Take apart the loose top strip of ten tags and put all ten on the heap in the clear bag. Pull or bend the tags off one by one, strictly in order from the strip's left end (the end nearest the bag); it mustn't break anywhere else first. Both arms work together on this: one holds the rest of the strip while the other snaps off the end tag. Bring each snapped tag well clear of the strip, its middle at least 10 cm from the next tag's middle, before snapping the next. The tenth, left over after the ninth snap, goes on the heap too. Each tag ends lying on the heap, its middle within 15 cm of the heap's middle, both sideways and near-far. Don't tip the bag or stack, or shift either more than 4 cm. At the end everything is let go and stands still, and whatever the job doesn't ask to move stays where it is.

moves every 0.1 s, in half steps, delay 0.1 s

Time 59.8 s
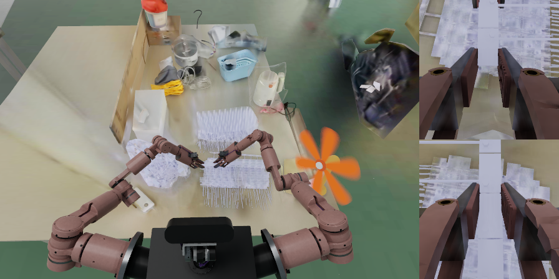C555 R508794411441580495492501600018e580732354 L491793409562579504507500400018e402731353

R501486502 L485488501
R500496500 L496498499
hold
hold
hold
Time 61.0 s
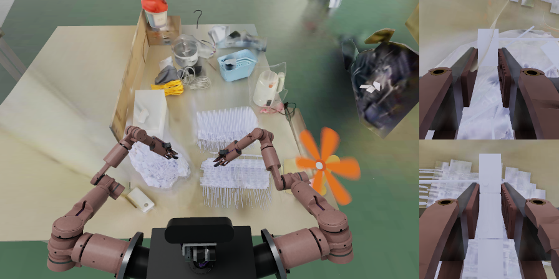C555 R509793411441581495493501600019e580732355 L439790428550586512525498403018e381726356

L361466534502484506490e437472497
L445484514501494502490e473490497
L490496502
hold
hold
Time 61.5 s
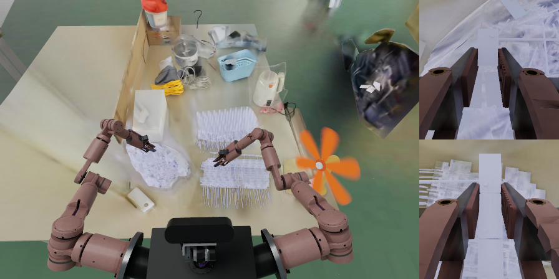C555 R509793411441581495493501600019e580732355 L420786432547587515532499405018e370721356

hold
L500508500
L500514500
L500514500
L500510500
L500504500500500500514
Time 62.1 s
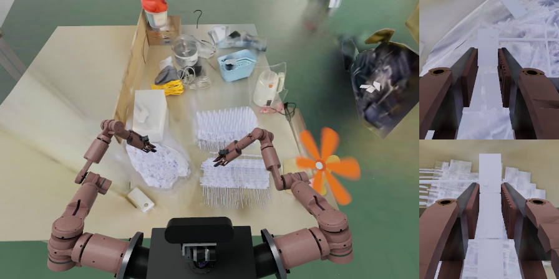C555 R509793411441581495493501600019e580732355 L421787432547587515532499405018e370722356

L500500500500500500514
L500500500500500500511
hold
hold
hold
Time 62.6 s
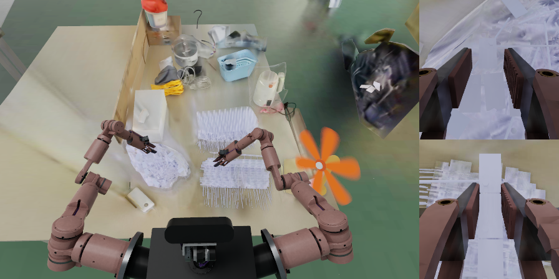C555 R509793411441581495493501600019e580732355 L421787432547587515532499405030e370722356

hold
L508476497
L511452496
L508466499
L503490501
hold
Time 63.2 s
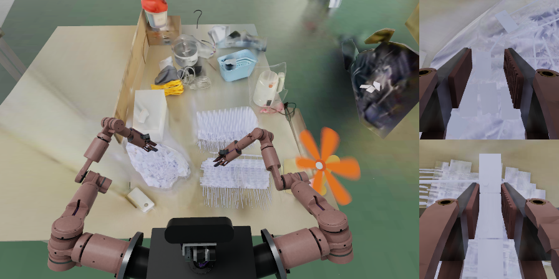C555 R509793411441581495493501600019e580732355 L424782432548587515531500405030e372721357

hold
L521506499e509506501
L576516493501506496500e538512505
L644526481499512492500e574516509
L701530462498518490500e603518507
L733522444502522489500e620514501
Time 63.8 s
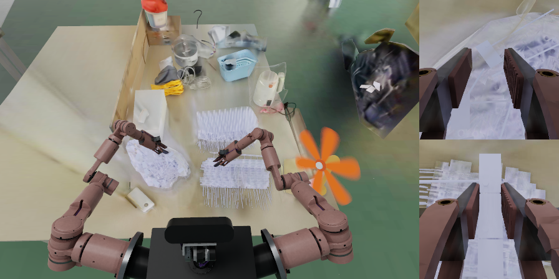C555 R509793411441581495493501600019e580732355 L450787428552584511524498403030e384723357

L736510430504522488500e623510493
L717500423502522489500e615502488
L674490428503518490500e593494485
L605488451504512494500e555498488
L539496479e521500494
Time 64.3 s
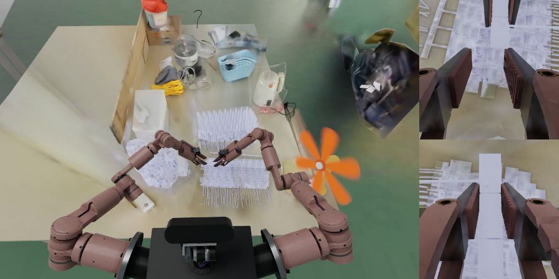C555 R509793411441581495493501600019e580732355 L500786411562579504507500400030e408724356

L508500497
hold
hold
hold
L507508502
L515518501
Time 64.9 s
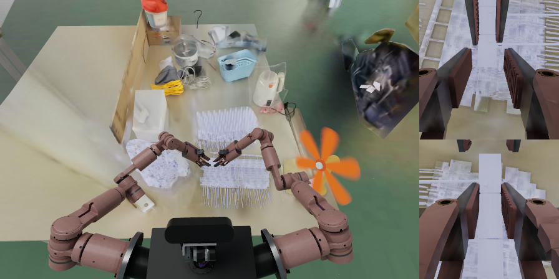C555 R509793411441581495493501600019e580732355 L500788411561579504508500400030e411724355

L511514500
L506510500
L504512501
L502508499498500501479
L500500500498500501479
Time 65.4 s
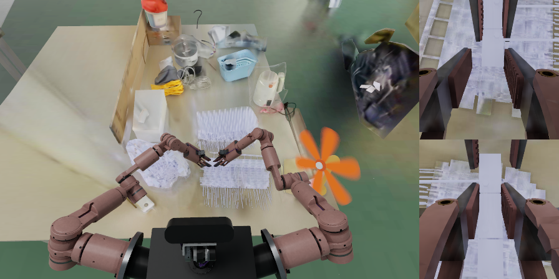C555 R509793411441581495493501600019e580732355 L502792411561580504507499400023e413723355

L501498502500500500486
L500500500500498500492
L500500500500498500492
L500500500500500500492
R501500502500500500514
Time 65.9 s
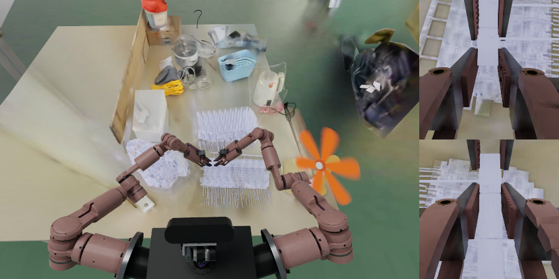C555 R509793411441581495493500600019e580732355 L502791411561580504507499400018e413723355

R501500502500500500514
R500500500500500500511
hold
hold
hold
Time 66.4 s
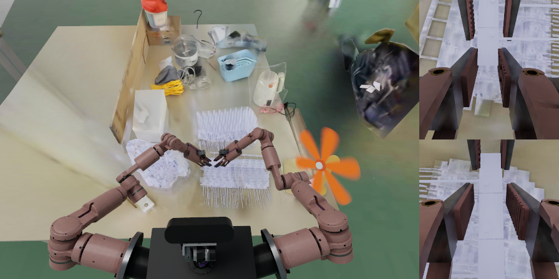C555 R509793411441581495493501600030e580732355 L502791411561579504507499400018e413723355

hold
R504500499 L496510499
R506500500 L491522499
R504500501 L493516498
R504498501 L493516498
R507498502 L489522500
R504500501 L491514499
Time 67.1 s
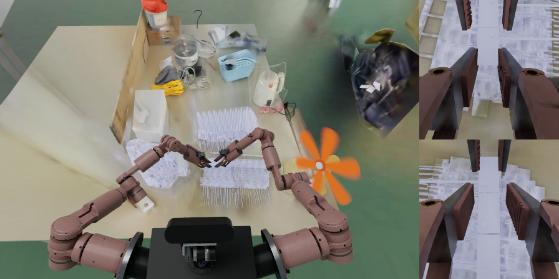C555 R510793411441581495492501600030e581732355 L501795410561579504507499400018e412725354

R503500501 L485504499
R504502501 L474500499
L478502499
R502508499 L480502499
R502514499 L478502497
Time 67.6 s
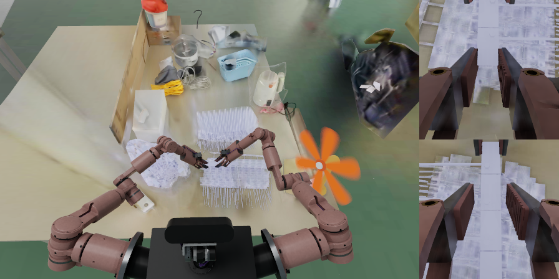C555 R511793411442581495492501600030e581733354 L497796410561579504507499400018e408728354

R502514499 L480504499
R496514499 L487502498
R491514499 L489500500
R494510500 L492500501
R494508500 L496500499
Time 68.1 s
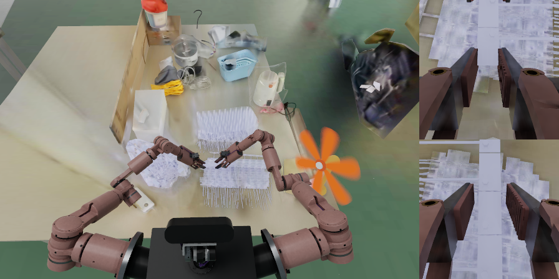C555 R511797411441581495493501600030e581733354 L493796410561579504507499400018e405731353

R491510499
R493506498
R497500499500500500479
R500500500500500500479
R500500500500500500486
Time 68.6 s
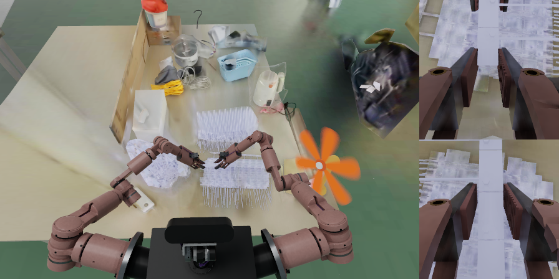C555 R510798411441581495493501600018e580733354 L493796410561579504507499400018e404731353

R500500500500500500492
R500500500500500500491
R500500500500500500491
R500490500 L494490500
R500480500 L485480499
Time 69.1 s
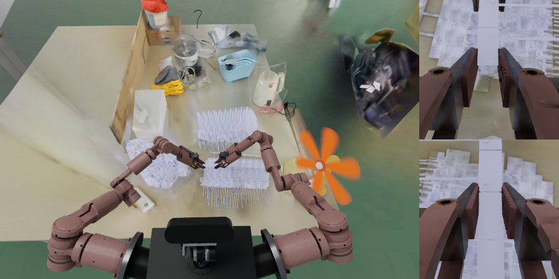C555 R509798411441581495493501600018e580733354 L492795410561579504507499400018e403731353

R501476502 L478476499
R501476502 L477476500
R503486501 L485488501
L498496501
hold
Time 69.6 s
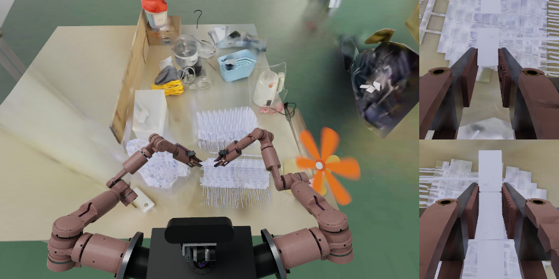C555 R509793411441581495492501600018e580732354 L488791410561579504507500400018e398732354

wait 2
L471502513500496500490e484502502
L396504540498488505490e444502504
L310502563496478512490e404496505
L259488569497474514490e377488500
L250476557497474516490e372478494
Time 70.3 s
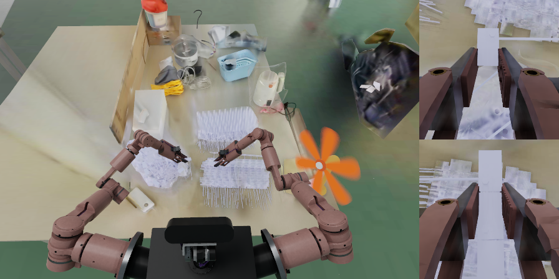C555 R509793411441581495493501600018e580732354 L453790421554583510521498402018e384731354

L285466541501476515490e391474489
L361472521501486508490e432484489
L444490505e475492494
L492498501
hold
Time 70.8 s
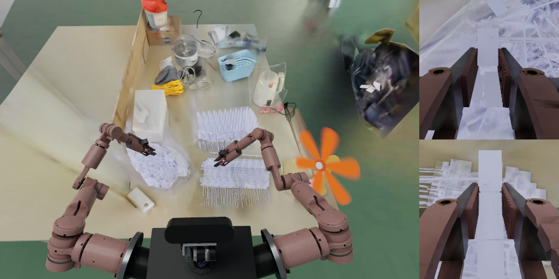C555 R509793411441581495493501600018e580732354 L422785426547587515532499405018e366727353

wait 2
L500506500
L500512500
L500514500
L499510498
L499504498500500500514
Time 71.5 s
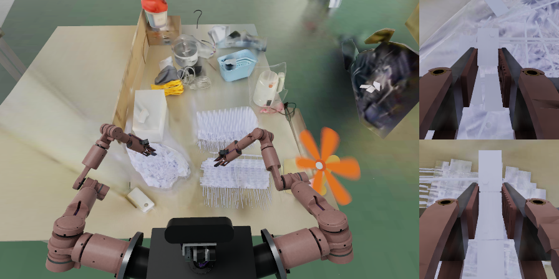C555 R509793411441581495493501600018e580732354 L422787426547587515532499405018e366728352

L500502500500500500514
L500500500500500500511
hold
hold
hold
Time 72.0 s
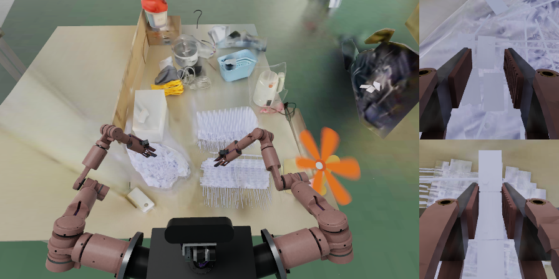C555 R509793411441581495493501600019e580732354 L422787426547587515532499405030e366728352

hold
L506476498
L512452498
L509468501
L503490501
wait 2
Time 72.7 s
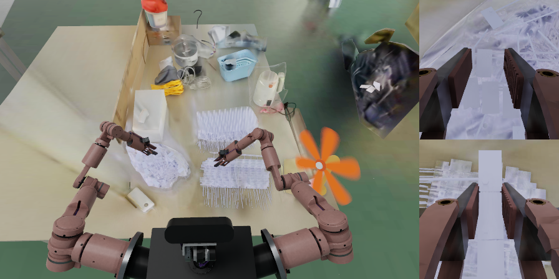C555 R509793411441581495493501600019e580732354 L424782426547587515531500405030e371726354

L522504501e511504502
L578514499500504494500e542506510
L648522492498512488500e581508517
L702522481498518488500e614502520
L734514465502522487500e633496513
L736504447504522488500e633490502
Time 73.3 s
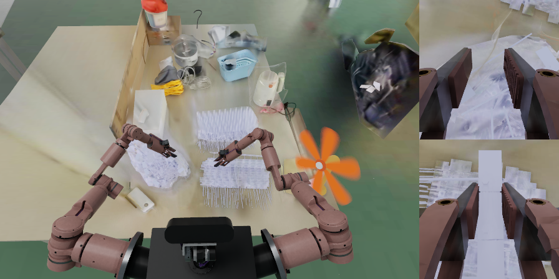C555 R509793411441581495493501600019e580732354 L464787422556582509521496402030e388727356

L715496436505522492500e624482495
L670490440504520494500e601478491
L604490460503512497500e563484492
L539494484e522496496
L505500496
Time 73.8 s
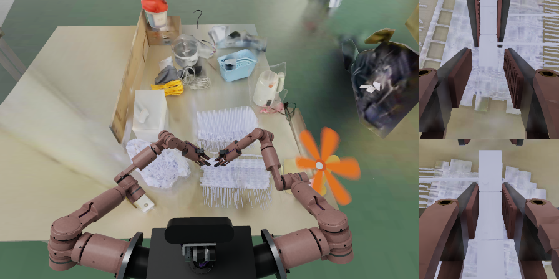C555 R509793411441581495493501600019e580732354 L501785410561579504507499400030e411724355

hold
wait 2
L506510500
L513520502
L510520498
L506514498
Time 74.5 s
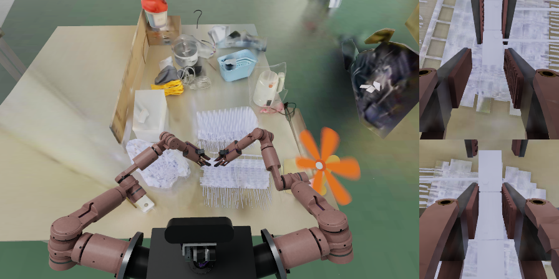C555 R509793411441581495493501600019e580732354 L502789411561579505508499400030e412723355

L502508499500500500479
L500502500500500500479
L500500500500500500486
L500500500500500500492
L500500500500500500492
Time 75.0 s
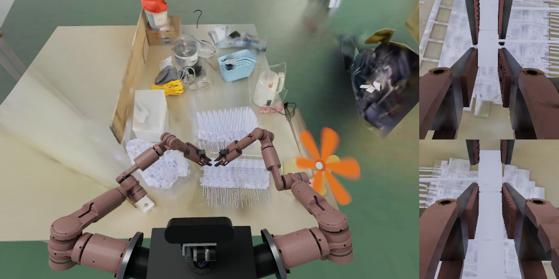C555 R509793411441581495493501600019e580732354 L502789411561579504508499400018e413723355

L500500500500500500492
R500500500500500500514
R500500500500500500514
R500500500500500500511
hold
hold
